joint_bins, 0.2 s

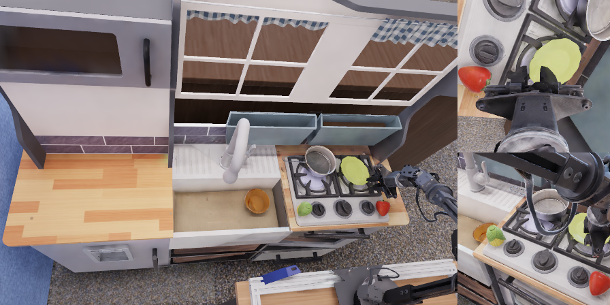R joints -23 3 33 23 38 23, 301 -84 73, 35 11 -93, 83 43 36, 19. Camera -11 497 814, 47 -19 -86, -8 -98 18

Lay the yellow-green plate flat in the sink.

128 131 129 134 120 139 82
